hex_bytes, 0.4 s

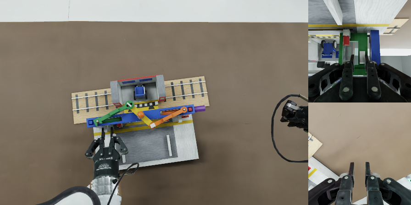R 399 614 41, 0 100 0, 81 0 -59, 20. L -149 732 11, -11 50 86, -99 0 -12, 26. Camera 873, 1 99 15, 100 -1 0

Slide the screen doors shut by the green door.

800800800800800800C727FC783802800800800B58
